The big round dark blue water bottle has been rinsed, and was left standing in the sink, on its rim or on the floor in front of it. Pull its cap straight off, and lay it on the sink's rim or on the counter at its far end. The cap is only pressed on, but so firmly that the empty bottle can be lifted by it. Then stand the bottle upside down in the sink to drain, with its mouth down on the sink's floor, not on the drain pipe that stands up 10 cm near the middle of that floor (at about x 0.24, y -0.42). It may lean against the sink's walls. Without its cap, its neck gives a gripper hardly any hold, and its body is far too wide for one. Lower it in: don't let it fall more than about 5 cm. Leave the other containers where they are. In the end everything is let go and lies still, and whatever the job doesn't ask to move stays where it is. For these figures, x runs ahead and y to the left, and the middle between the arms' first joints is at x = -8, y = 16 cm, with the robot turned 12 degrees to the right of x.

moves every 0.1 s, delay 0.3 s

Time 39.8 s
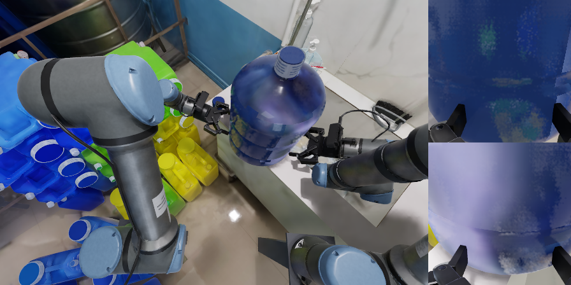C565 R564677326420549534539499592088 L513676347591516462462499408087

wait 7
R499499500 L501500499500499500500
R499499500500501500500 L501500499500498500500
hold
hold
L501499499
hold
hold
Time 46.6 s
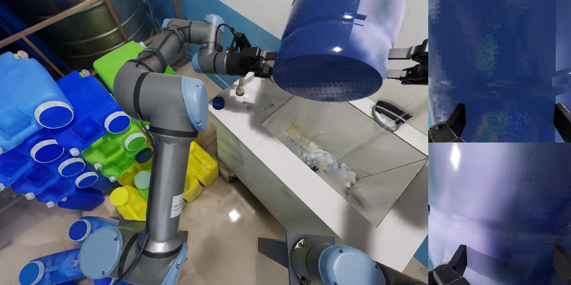C565 R590587336420539546550585516088 L546607360584465459455412483088

R499500499471513517500 L501498498470513515500
R500500500471514517500 L501498498470513515500
R500499500471514517500 L501498498470513515500
R500499500472514517500 L501497499470513515500
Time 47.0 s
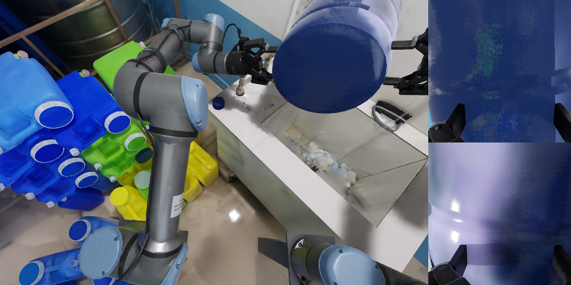C565 R590587336420538546530592475088 L546607360584466458474407525088

R499500499472513517500 L500497498471513514500
R499500499473513516500 L500497498472512514500
R499500500475512515500 L500498498474511513500
R499500500479510512500 L501498499478509511500
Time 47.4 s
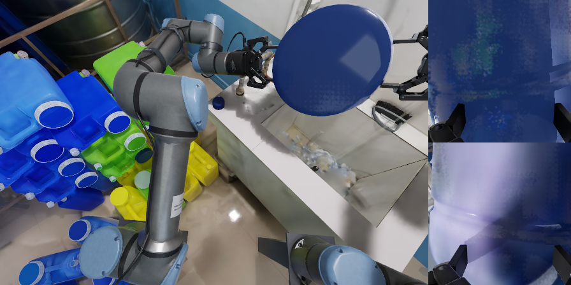C565 R590587336420538546503580440088 L546608360584466458498421561088

R499499500482508511500 L501498499481508509500
R499499499487506508500 L500497499487506506500
R499499500491504505500 L500498499490505505500
R500499500496502502500 L500499499496502502500
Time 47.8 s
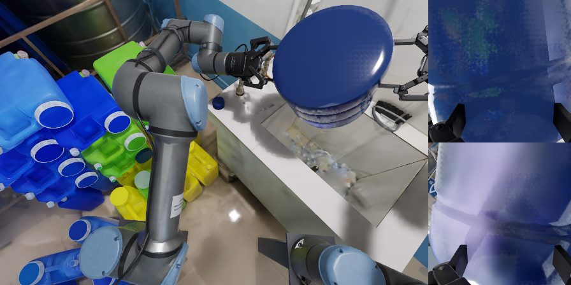C565 R590587336420538547483560422088 L546608360584466458517442580088

R500499500
R499499500 L500498499
L500498499
L500498499
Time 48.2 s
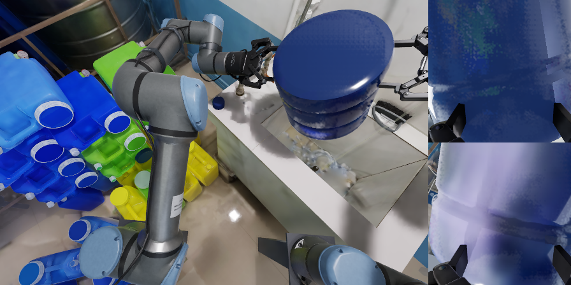C565 R590587336420538546474547416088 L546608360584466458525455586088

L501498499
L501498499
R498500500 L501498499
L501498499
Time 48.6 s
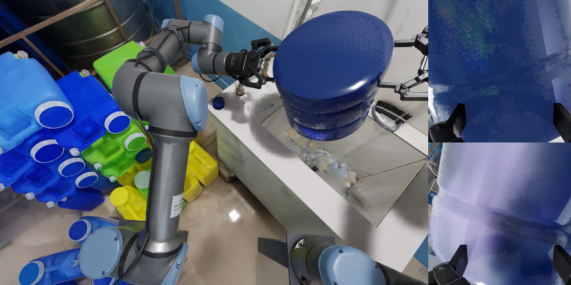C565 R590587336420538547473547416088 L546608360584466458525455586088

L501498499
L501498499
L501498499
L501498499
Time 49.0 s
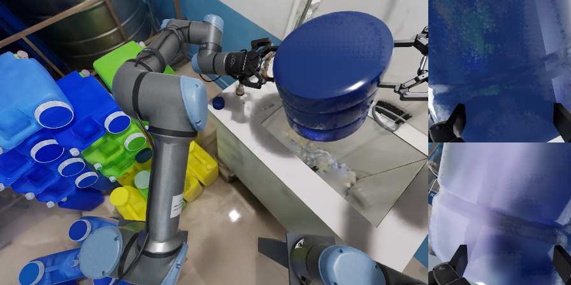C565 R590587336420538547473547416088 L546608360584466458525455586088

L501498499
L501498499
L501498499
L501498499
L501498499
R498504496501503501500 L502498501503502504500
R498509493502507501500 L502499504505505509500
R498513490502510501500 L502498505506506512500
R499508494501507500500 L501498503504504508500
R501508495501507499500 L503500503503502507500
R503509496501508499500 L506502505504502507500
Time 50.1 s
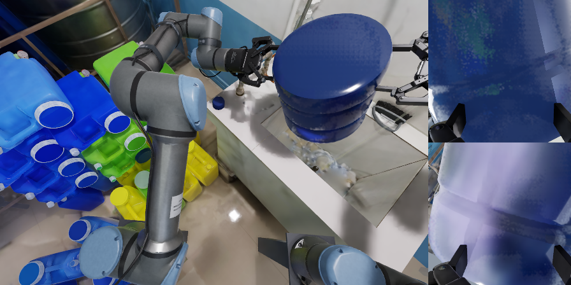C565 R590589335423537551469548418088 L546608361585473454531454583088

R503514494502511499500 L508503507505503510500
R502510496501508500500 L507502504504502507500
R503510497501507500500 L507503504503502507500
R504510498500506500500 L509505504503501506500
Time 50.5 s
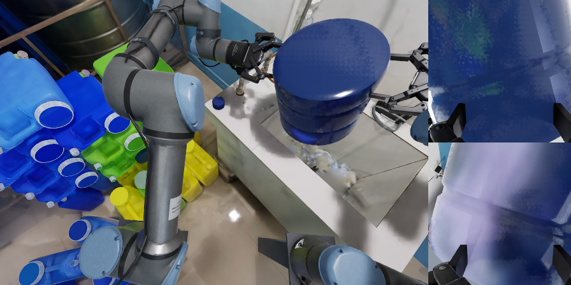C565 R590593333429537560461549422088 L547609363585484450538454580088

R506514497499508499500 L511507505504502508500
R506514498499508499500 L511506504504502507500
R506514498499507499500 L511507504504502507500
R507514499499506499500 L511508504503502507500
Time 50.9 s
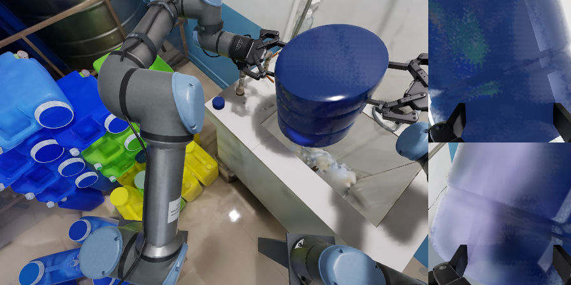C565 R592597332434537566455550426088 L549611365585493448544454577087

R508514499498506499500 L511509504503501507500
R508514500498506499500 L511509504503501507500
R507513500498505499500 L510508503503501506500
R507512500498504499500 L510508503503501505500
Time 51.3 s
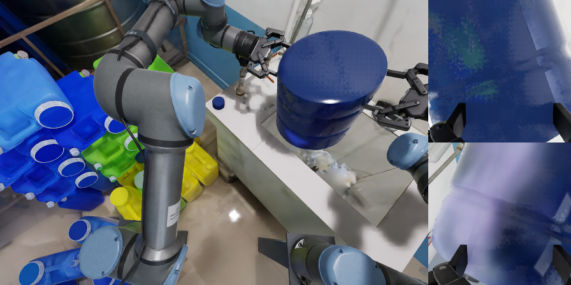C565 R594602331441539571449549430088 L553614367584503446549454574087

R508513500498504499500 L510509503503501505500
R508514501498505499500 L511510503503500505500
R508514501498505499500 L511510503502500506500
R508513501498504499500 L511511502502500506500
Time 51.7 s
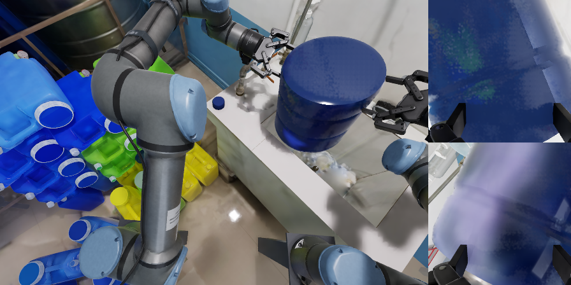C565 R597608331447542573444548432088 L557618369583513445554456572087

R507513501498503499500 L510510502502500505500
R508513501498503499500 L509510501502500505500
R508513501498503499500 L509510501502500505500
R508514501497503500500 L509511501502500505500
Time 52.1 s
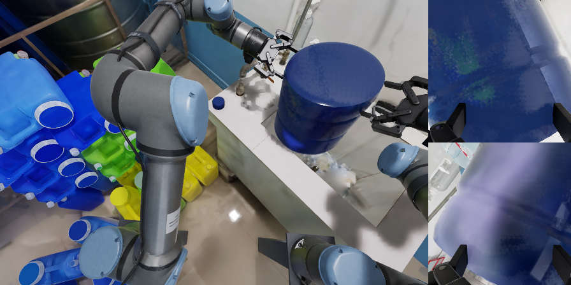C565 R600612332451545575442547434088 L560622370582519446557457571087

R508514501497503500500 L509512502502500505500
R508514501497503500500 L509512502502499505500
R508513501498503499500 L510512502502499505500
R508513501498503499500 L509512501502499505500
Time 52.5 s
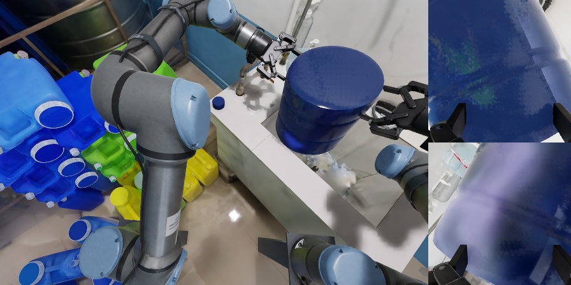C565 R603617332455547575440546435088 L563626371581526447559459570087

R508513501497503499500 L509511501502500505500
R508514501497502500500 L508513500502499505500
R508514501497502500500 L508513501502499505500
R507514502498501500500 L508514500502498505500
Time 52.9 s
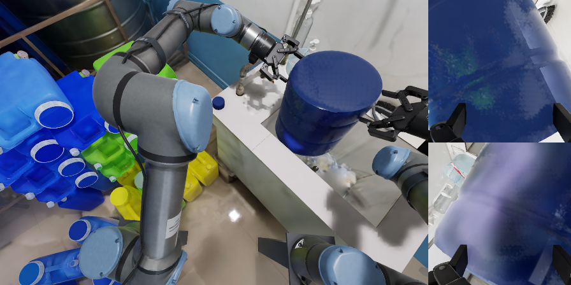C565 R606623333458550575438544436088 L566630373580532449560461569087

R507513502497502499500 L508512501502499505500
R507514502497502499500 L508514500501499505500
R508514501497502499500 L508512500502499505500
R506513501 L507512500501499504500
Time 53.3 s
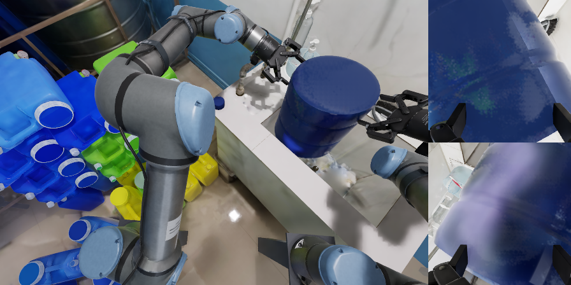C565 R609629333460554574436542435088 L569636373578540451562463569087

R506512501498501500500 L506513499501499504500
R506512501498501500500 L506512500502498504500
R506514501497501500500 L506515500502498505500
R507514502497500499500 L506515499502498505500
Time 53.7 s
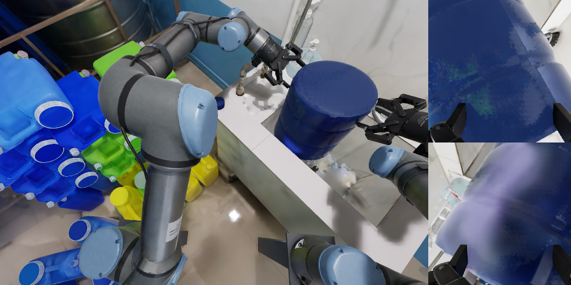C565 R612634334462557573435540435088 L571640374576545453563465570087

R507513502497500499500 L506512499502498505500
R507513502 L507515499502498505500
R506513502498501500500 L507514499501498505500
R505511502 L506511499501499504500
